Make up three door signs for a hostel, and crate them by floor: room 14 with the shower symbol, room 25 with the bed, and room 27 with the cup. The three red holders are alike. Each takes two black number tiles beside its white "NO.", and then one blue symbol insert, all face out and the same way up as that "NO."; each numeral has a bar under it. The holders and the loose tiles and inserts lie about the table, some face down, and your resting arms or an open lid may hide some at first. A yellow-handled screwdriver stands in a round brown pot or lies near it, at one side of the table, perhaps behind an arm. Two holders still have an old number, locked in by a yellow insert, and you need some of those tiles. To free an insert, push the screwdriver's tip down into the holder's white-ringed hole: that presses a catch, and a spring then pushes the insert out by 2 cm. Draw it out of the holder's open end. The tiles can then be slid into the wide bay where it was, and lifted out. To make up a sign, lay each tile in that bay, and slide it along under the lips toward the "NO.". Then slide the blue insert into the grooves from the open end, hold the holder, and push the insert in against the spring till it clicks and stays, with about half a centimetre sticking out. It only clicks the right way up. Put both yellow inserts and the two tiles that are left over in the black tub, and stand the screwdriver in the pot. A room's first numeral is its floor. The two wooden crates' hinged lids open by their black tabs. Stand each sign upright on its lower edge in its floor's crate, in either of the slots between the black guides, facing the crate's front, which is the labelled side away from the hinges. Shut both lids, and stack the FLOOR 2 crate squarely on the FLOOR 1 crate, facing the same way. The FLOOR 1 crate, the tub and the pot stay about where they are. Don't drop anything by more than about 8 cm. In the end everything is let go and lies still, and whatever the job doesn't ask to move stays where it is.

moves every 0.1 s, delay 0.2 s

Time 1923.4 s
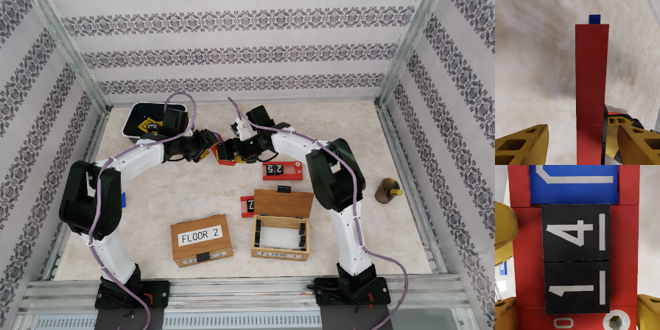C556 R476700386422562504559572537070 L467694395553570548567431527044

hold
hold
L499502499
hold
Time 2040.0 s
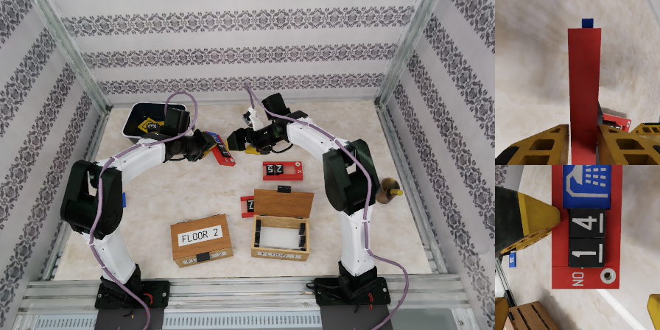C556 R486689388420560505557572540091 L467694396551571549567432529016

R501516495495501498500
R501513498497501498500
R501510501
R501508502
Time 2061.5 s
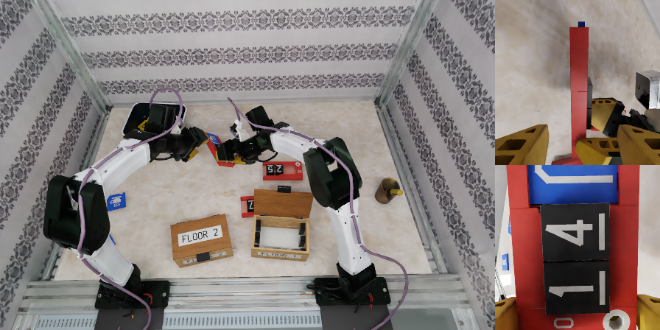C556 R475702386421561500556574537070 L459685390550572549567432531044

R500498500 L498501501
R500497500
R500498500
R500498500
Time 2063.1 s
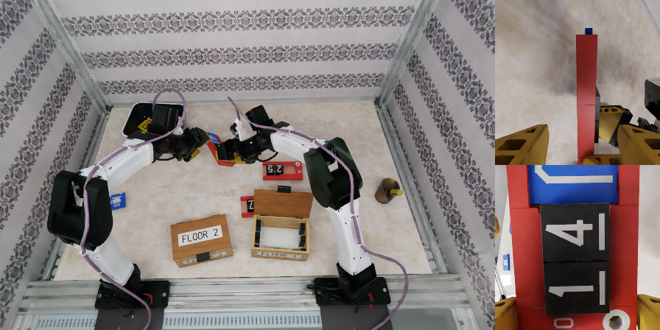C556 R475701386420561500556574537070 L461690392549572549568433530044

L509503504500499498500
L508503504
L508504504
L509503504
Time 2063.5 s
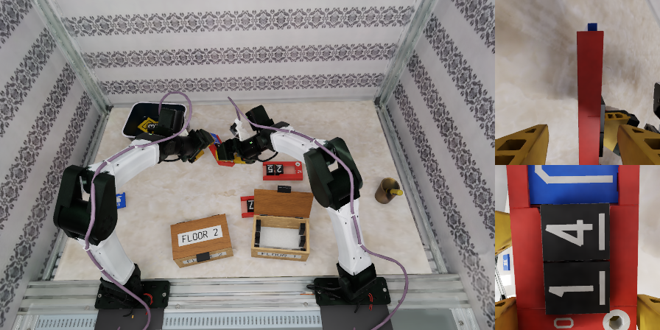C556 R475701386420561500556574537070 L463693393549572549568433530044

L509503504500499499500
L508502504
L507500503
L506497503
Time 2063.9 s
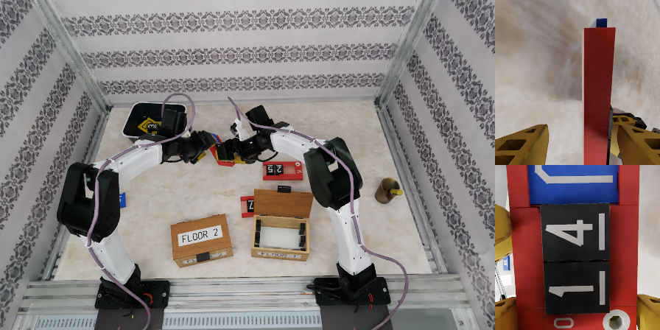C556 R475701386420561500556574537070 L464695394549573548569434530044

L505494503
L505494503
L505494503
L505495503
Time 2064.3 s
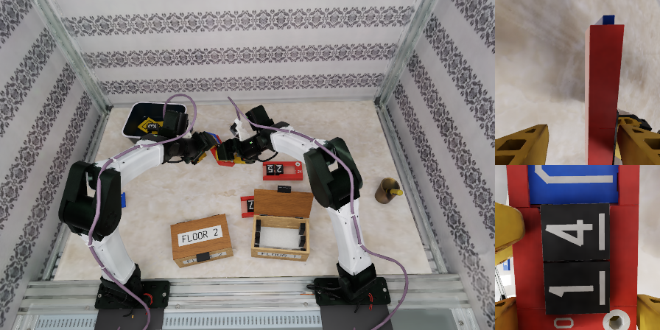C556 R475701386420561500556574537070 L464696394549573548569434530044

L504495503
L502496503
L501496503
L500496503
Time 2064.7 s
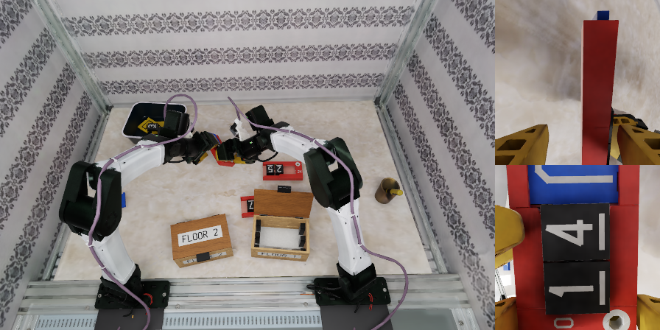C556 R475701386420561500556574537070 L465696394549572548568433531044

L500496502
L500497502
L500498501
hold
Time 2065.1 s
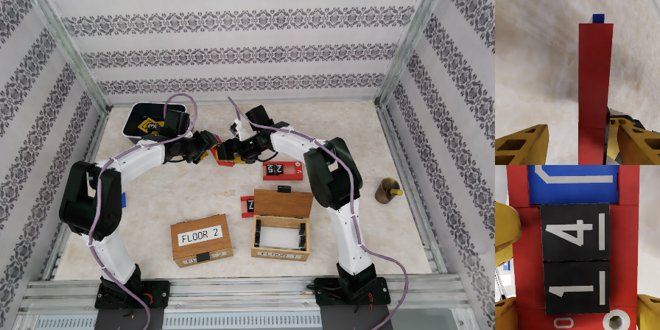C556 R475701386420561500556574537070 L466695395549572549567433531044

hold
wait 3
L500500500499500500464
L500500500499500500464
L499501500499500500481
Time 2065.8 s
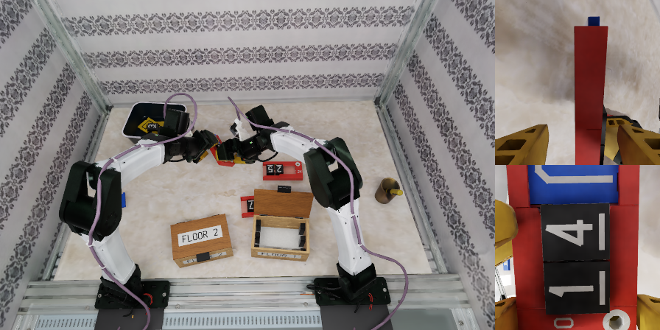C556 R475701386420561500556574537070 L466694395549572549567433531027

L498502499499500500493
L498502499499500500493
L499502499499500500493
L499502499
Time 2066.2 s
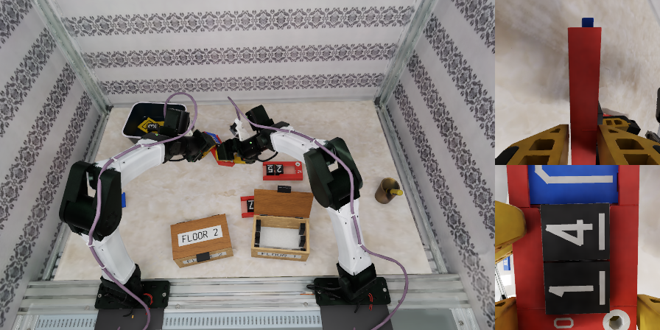C556 R475701386420561500556574537070 L466694395550571549567432530016

L499502498
R500501500500500500522 L500502498
R500501500500500500522 L500502498
R500501500500500500515
L500497500
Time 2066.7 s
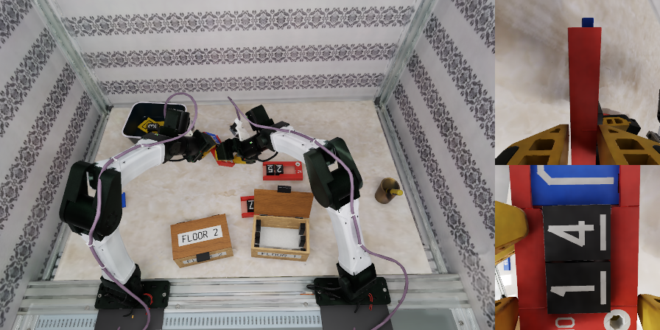C556 R475701386420560500556574537083 L466695395549572549568433531016

L501495501
R501502500 L501495501
R509499498499500499500 L501495502
R518496496498499498500 L501495502
R527489496498499498500 L501495501
R532487495497499498500 L501495501
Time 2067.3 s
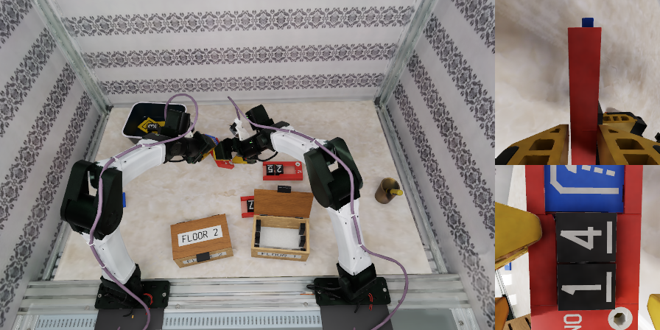C556 R475699386420560500555574538091 L465696394549573547568434532016

R533490495496500497500 L501495502
R526496493495500497500 L500495501
R520501493495501497500 L500496501
R517503494495502497500 L500496500
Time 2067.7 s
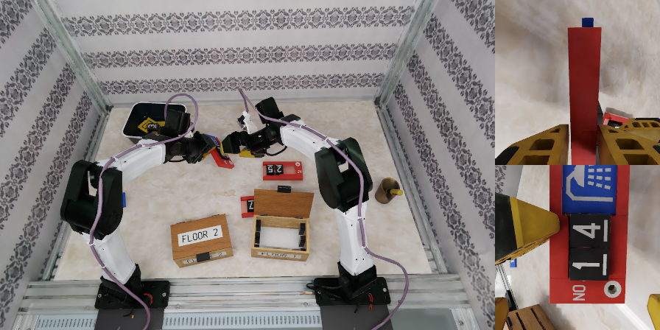C556 R483692388419559502555574540091 L466696395549573548568434532016

R514505495495502497500 L501497500
R510510494495501497500 L500497499
R505516492494500497500 L500498499
R502519491494500497500 L500498499
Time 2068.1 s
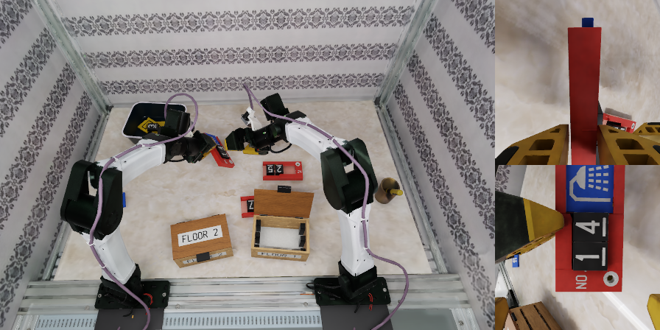C556 R485689388419559504555573540091 L466696395549572548568433531016

R500520491494500497500 L500498499
R499522491494500497500
R498522491494500497500
R498522492494500497500
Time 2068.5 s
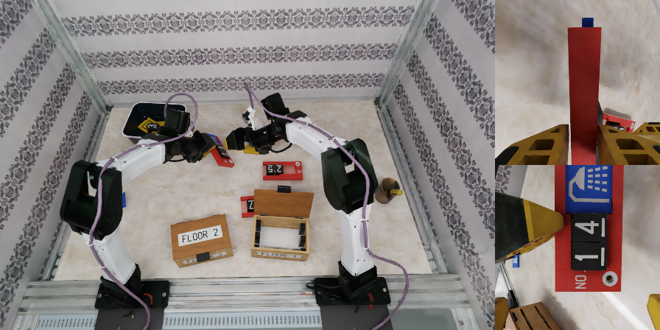C556 R485689388419559504555573540091 L466695395549572549568433531016

R500522492494500497500
R501522493494500497500
R502523494494500497500
R502523494494500497500
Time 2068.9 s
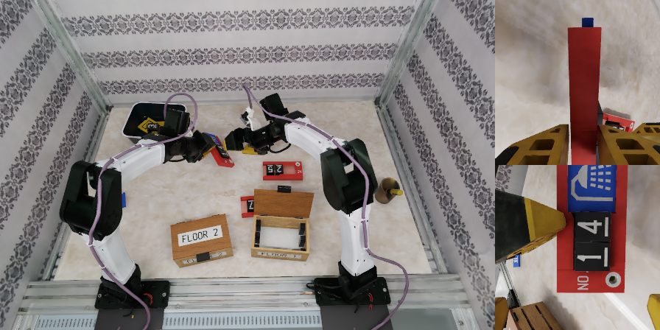C556 R484689387419559503555574540091 L466695395549572549568433531016

R502521494494500497500
R501518496495500497500
R500515497496500498500
R500514498496501498500
R501512498497501498500
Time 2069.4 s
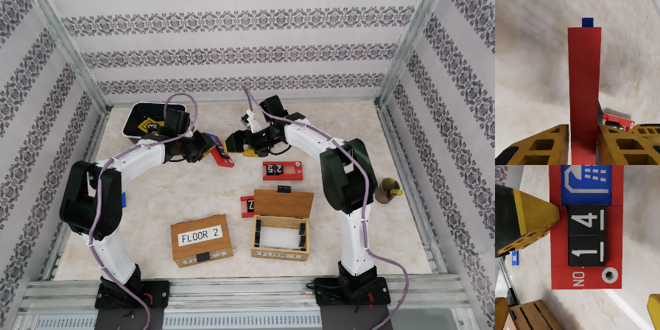C556 R484691386420560502555574538091 L466695395549572549568433531016

R501507500
R501502501
hold
hold
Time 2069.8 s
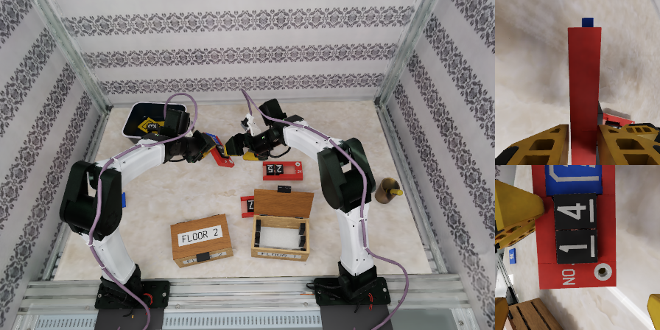C556 R484694385420561500557574536091 L466695395549572549568433531016

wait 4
R493502504501500501500
R486505506502500502500
R482508505502499502500
R481509504
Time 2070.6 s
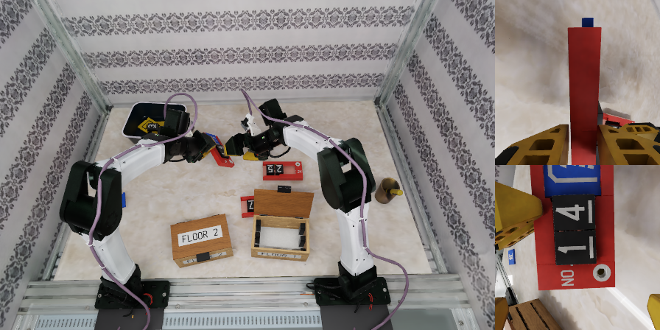C556 R483695386420561500557574536091 L466695395549572549568433531016

R484506504
R487502505503500502500
R491499506503500502500
R492500505
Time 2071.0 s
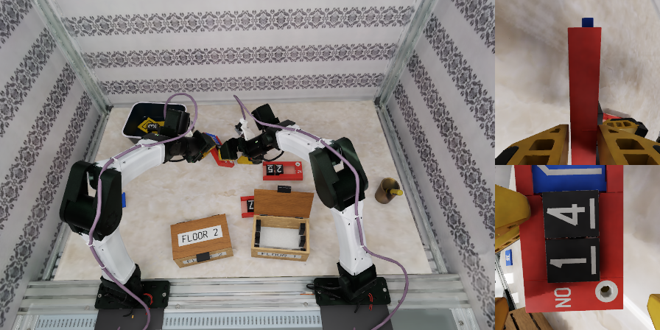C556 R479700385420560499556575536091 L466695395549572549568433531016

R492502504
R491503503501500501500
R490504502
R492503502
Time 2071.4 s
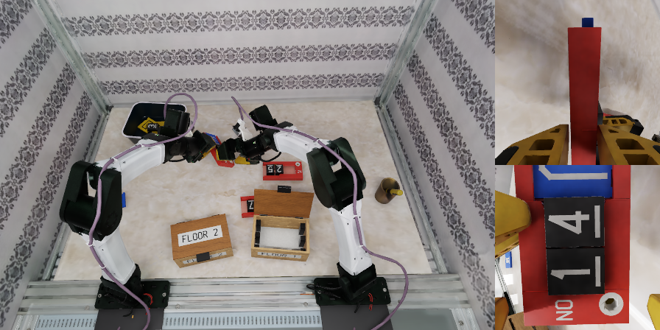C556 R477701385420560499555575537091 L466695395549572549568433531016

R495500503
R497498504
R498498504
R498498504
